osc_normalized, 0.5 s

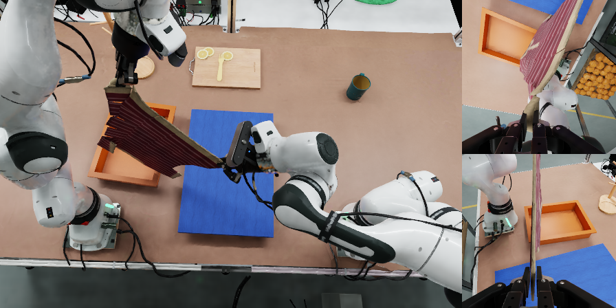R 70 17 412, 18 66 -73, 97 -25 0, 13. L 154 251 682, -12 43 -90, -96 -27 0, 12. Camera -276 0 1282, 40 -1 -92, 3 -100 2

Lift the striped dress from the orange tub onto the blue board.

[-0.182, -0.169, 0.203, -0.189, 0.028, 0.050, 1.00, -0.251, -0.092, -0.048, -0.107, 0.015, -0.064, 1.00]
